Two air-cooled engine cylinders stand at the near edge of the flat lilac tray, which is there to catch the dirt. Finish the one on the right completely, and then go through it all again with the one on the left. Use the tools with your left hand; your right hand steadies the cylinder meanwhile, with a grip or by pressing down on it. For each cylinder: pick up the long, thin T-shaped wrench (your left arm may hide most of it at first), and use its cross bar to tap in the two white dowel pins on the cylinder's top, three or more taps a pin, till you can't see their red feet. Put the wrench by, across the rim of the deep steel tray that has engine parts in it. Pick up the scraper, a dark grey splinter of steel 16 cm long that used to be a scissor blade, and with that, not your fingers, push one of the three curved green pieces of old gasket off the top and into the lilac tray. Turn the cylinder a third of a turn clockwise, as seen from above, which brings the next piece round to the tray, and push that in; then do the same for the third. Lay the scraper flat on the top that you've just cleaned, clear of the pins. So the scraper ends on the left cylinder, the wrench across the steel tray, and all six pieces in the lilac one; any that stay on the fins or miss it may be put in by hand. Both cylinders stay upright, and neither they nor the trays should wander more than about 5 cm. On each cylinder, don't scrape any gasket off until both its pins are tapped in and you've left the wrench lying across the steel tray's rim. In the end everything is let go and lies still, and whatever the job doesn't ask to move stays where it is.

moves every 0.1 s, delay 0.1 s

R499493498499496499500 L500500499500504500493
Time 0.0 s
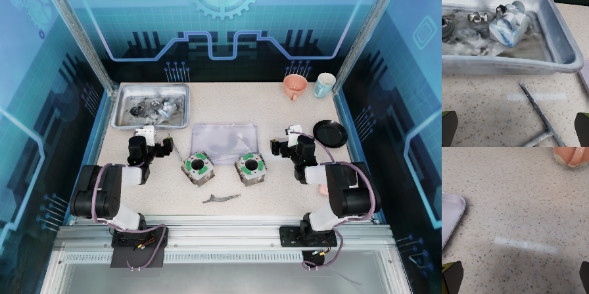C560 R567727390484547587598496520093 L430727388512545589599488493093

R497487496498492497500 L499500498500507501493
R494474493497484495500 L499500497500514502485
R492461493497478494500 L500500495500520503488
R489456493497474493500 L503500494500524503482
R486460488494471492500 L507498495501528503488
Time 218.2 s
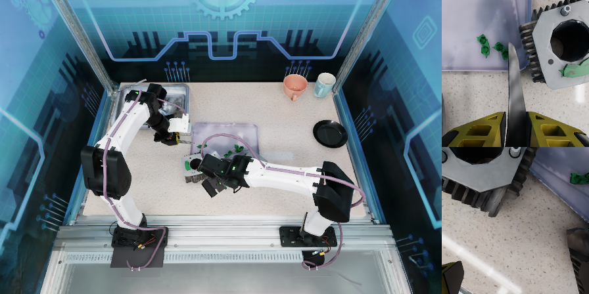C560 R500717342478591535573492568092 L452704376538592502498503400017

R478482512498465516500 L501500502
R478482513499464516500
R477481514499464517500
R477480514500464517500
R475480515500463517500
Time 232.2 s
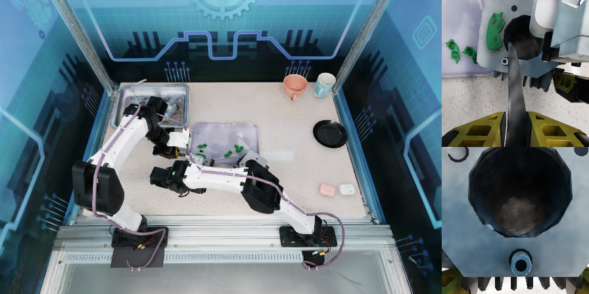C560 R473730343509588548597503477065 L453707362538593498491502400017

R504503504502500498490 L508503492502504498490
R504503505 L508503494503503498490
R504503505 L507502496503502498490
R504503504 L508502496503502498490
R503503503 L508501497503502498490
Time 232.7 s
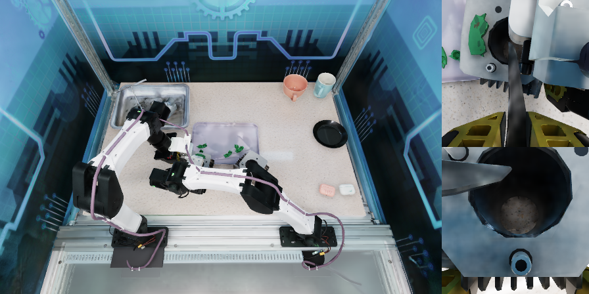C560 R473730343509587548597502477065 L454709359537593497489501401017

R503503502 L507500497502502498490
R503502502 L507499497
R502502502 L506497498
R502501502 L506497498
R502501502 L506498497
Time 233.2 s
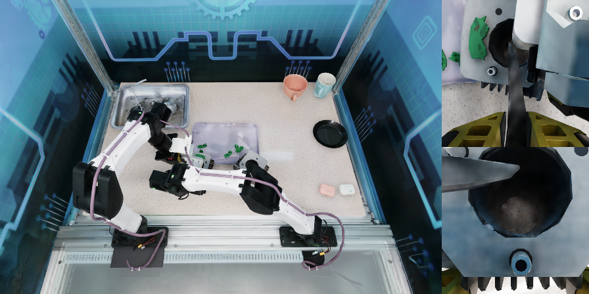C560 R473730343510586550597502478065 L455710359538593497488502401017

R502501503 L506498497
R502501502 L505498498
R502501502 L503497499
R502501502 L502498500
R502501502 L502499499
R502501502 L502499499
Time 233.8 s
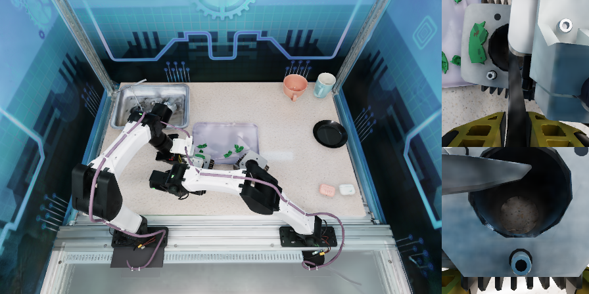C560 R473730343510586550597502478065 L455710359538592498487503401017

R502501502
R502501502
R502501502
R502501502
R502501502
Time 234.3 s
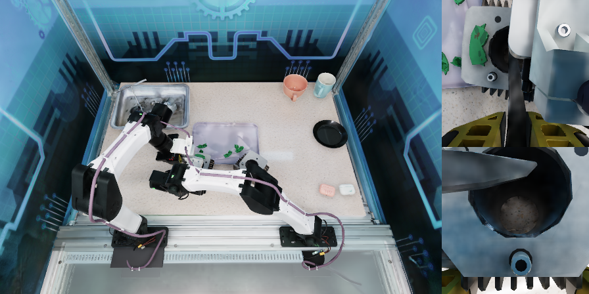C560 R473730343510586550597502478065 L456710358539592498487503401017

R502501502
R502501502 L500503501500500501490
R502501502 L500505502501500502490
R502501502 L501507505501500503490
R502501502 L500507507501500504490
R502501502 L499507508501499504490
R502501502 L498507510501499505490
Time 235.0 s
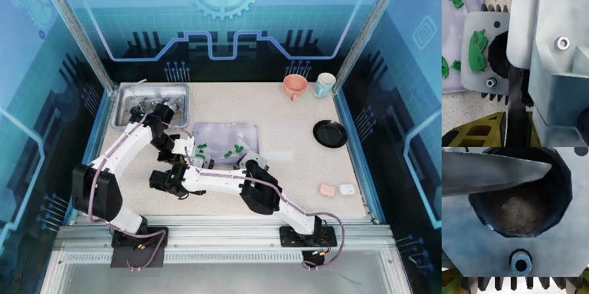C560 R473730343510586550597502478065 L458710358539592498486504401017

R502501502 L498507513501499505490
R502501502 L498507513500499505490
R502501502 L498506515500499504490
R502501502 L498504517501499504490
R502501502 L498502516502500504490
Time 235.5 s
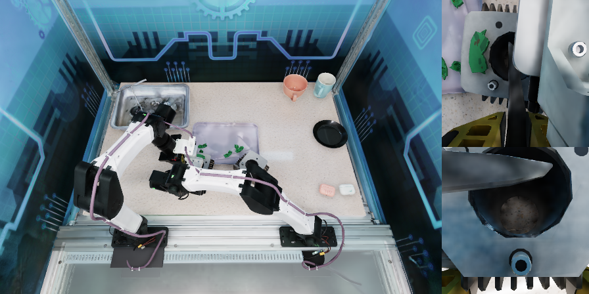C560 R473730343510586550597502478065 L458711359539592497487503401017

R502501502 L497502514502500504490
R502501502 L497503512501500504490
R502501502 L496503511501499504490
R502501502 L496503511501499504490
R502501502 L496503511501500504490
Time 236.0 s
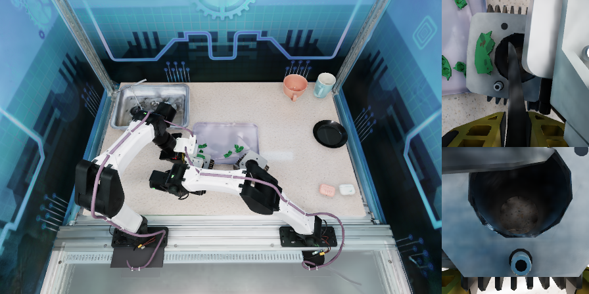C560 R473730343510586550597502478065 L458711361538592498487503401017

R502501502 L497503509501500503490
R502501502 L497502505
R502501502 L497501502
R502501502
R502501502
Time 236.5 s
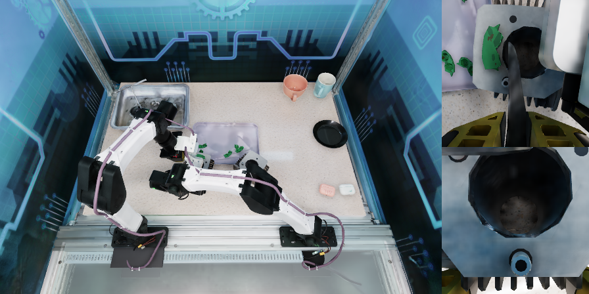C560 R473730343510586550597502478065 L458712362536593499487503401017

R502501502
R502501502
R505514496494501497490 L501500502
R508528489489501495490 L501500504
R508529488489501495490 L501500503
R508528489489501495490 L501501505
R508528489489501495490 L501501507
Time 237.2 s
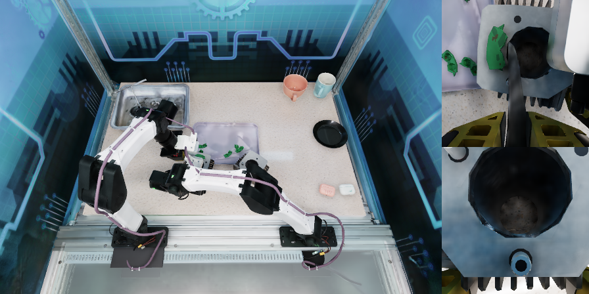C560 R473730343510586550597502478065 L458712364536593499487504401017

R508528489489501495490 L499501510
R508528489489501495490 L497501510
R508528489489501495490 L496501513
R508528489489501495490 L496501515501499498490
R508528489489501495490 L500502522501498495490
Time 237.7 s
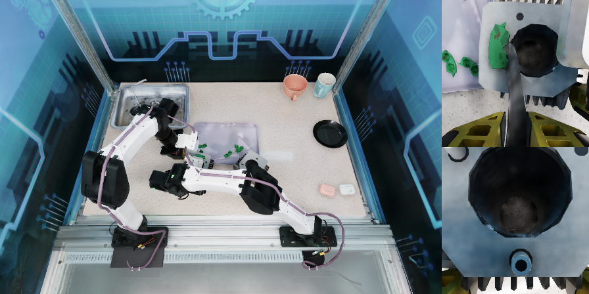C560 R473730343510586550597502478065 L458712365535594495484500401017

R508528489489501495490 L503503528501498493490
R508528489489501495490 L507504537502497493490
R508528489489501495490 L511504545505497493490
R508528489489501495490 L510503536505497494490
R506521492492501496490 L507498517502498496490
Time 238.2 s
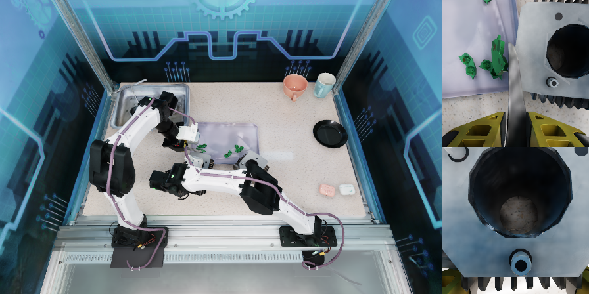C560 R473730343510586550597502478065 L460714377539592497486503401017

R505514496494501497490 L505492507500499497490
R504510498496501498490 L505490505
R503506500497501499490 L504492502498499499490
R503503501498501499490 L503496497495499500490
R502501503499501500490 L502498494494499500490
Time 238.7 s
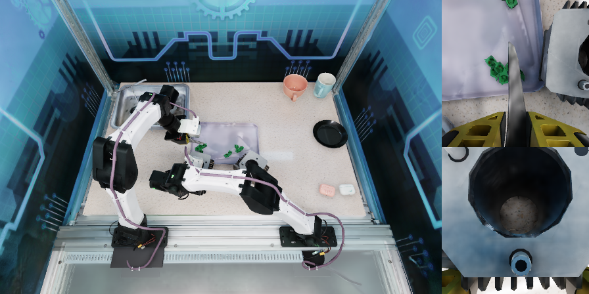C560 R473730343510586550597502478065 L461711381541591502486508401017

R502501503 L500500492494498500490
R502501502 L499499490494498501490
R502501502 L499497491494498502490
R502501502 L499494492495498502490
R502501503 L499494492495498502490
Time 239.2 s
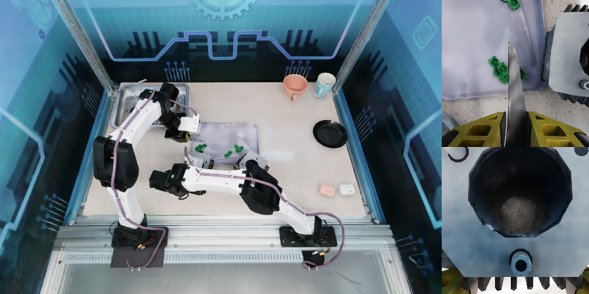C560 R473730343510586550597502478065 L461708383541591502486508401017

R502501502 L499499490494498502490
R502501502 L499501489494499502490
R502501502 L500503489494499502490
R502501502 L500503490494499502490
R502501502 L500503491495499501490
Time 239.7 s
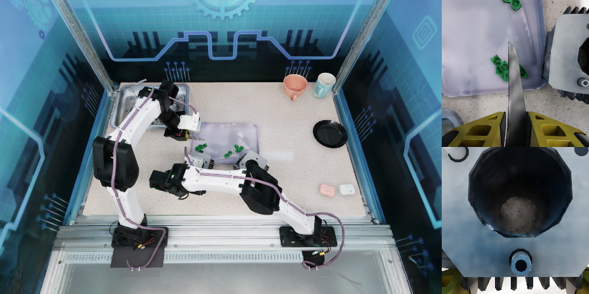C560 R473730343510586550597502478065 L461707383540592502486508401017

R502501502 L500503491495499501490
R502501502 L500503492496499501490
R502501502 L500503494496499501490
R502501502 L500502496
R502501502 L499502498
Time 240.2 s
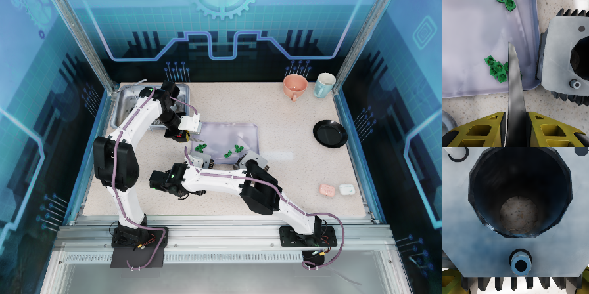C560 R473730343510586550597502478065 L461708380539592498487503401017

R502501502
R502501502
R502501502
R501501501
R500500500500500500490
R500500500500500500528
R500500500500500500528
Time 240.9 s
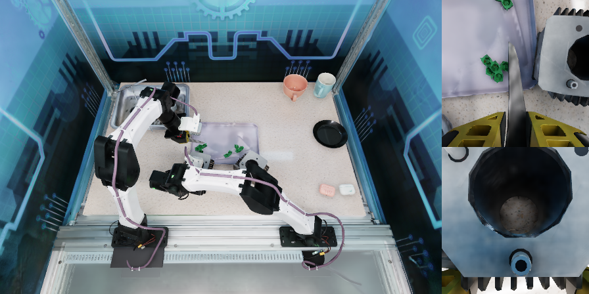C560 R473730343510586551597502478071 L461708380538592497487502401017

R500500500499500500522
hold
R498500499
R498500499
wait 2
R498496495
R497492491
R497478485 L501500499501498499490
R497467479 L501499497501495498490
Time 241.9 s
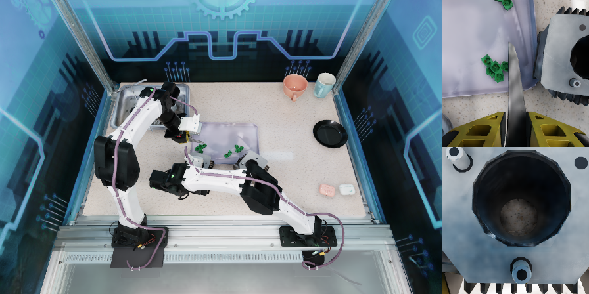C560 R473729343510586551597502478092 L461708380538592497487503401017

R498469478 L501500497501495497490
R503466477498498498500 L502499495502492496490
R508464474498496497500 L503495495504490494490
R510458474498495497500 L505491495505489493490
R522461476499489499500 L506488496506487491490
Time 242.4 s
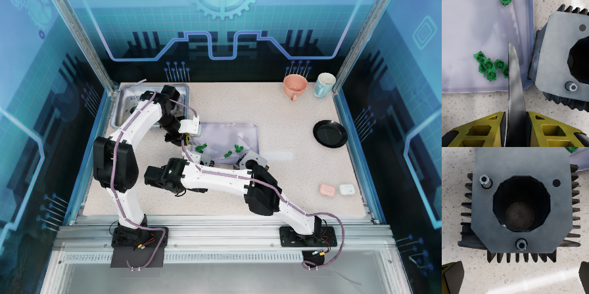C560 R473717341510586551598501478092 L460711377539592498496500400017

R534464479500483500500 L508489497506486490490
R534469482500483502500 L508491497505488490490
R525472488502480507500 L509490498505487490490
R520482492502477509500 L510490499506487489490
R517491494502479507500 L509491498506488490490
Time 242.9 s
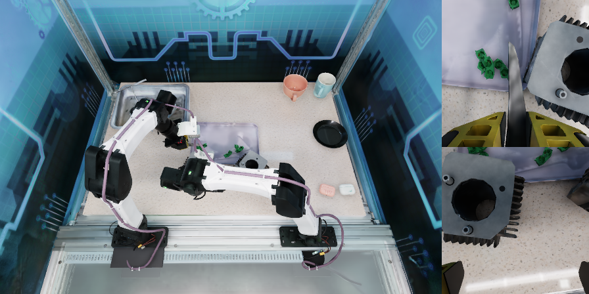C560 R491710336506586551600495495092 L460710374542590507512501401017

R516489495502478508500 L510490498506488490490
R517487498502477510500 L511489498506487489490
R515489497501480509500 L511490498506489490490
R516487495501478509500 L511490497506489489490
R516489495501476510500 L511489497507488489490
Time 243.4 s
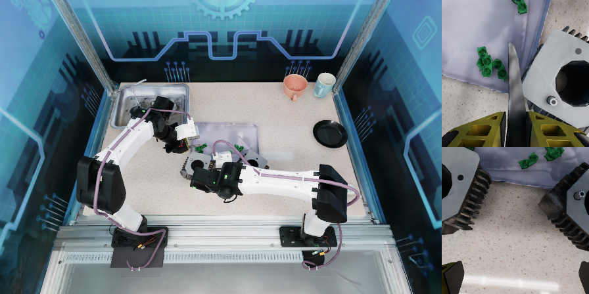C560 R504709337495585553598495517092 L460710370545588515527502404017

R514493493500478508500 L511490497506489490490
R517491493500477508500 L511490497507489489490
R515490494500475509500 L511490498507487489490
R513494492499477508500 L509492498507489490490
R515491493500476509500 L509491497507488490490
